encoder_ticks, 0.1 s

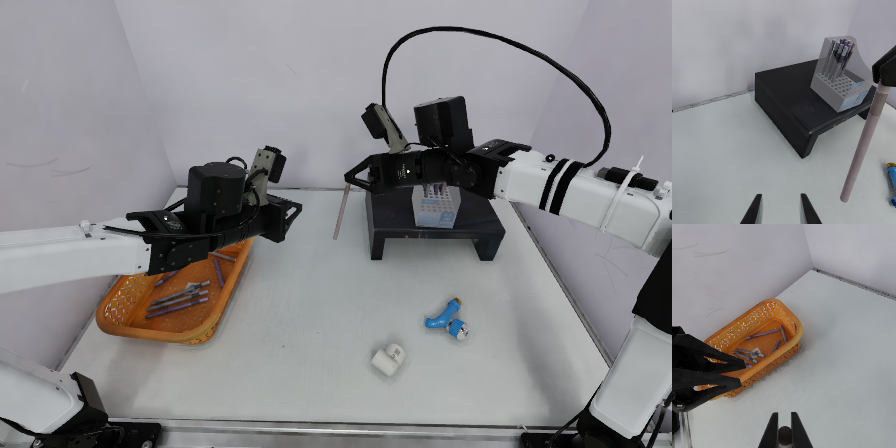R joints 40 101 93 -17 -24 12, 364 -12 318, 37 84 -40, 77 -51 -37, 7. L joints -45 80 56 5 -8 -11, 336 99 266, 76 -56 -33, -55 -83 12, 23. Camera -169 10 668, 75 1 -66, 2 -100 1
2499,3200,3109,1851,1769,2189,7,1534,2961,2689,2101,1952,1925,23

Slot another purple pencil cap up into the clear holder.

2375,3100,3087,1749,1739,2039,0,1661,3029,2776,1868,2003,1800,21
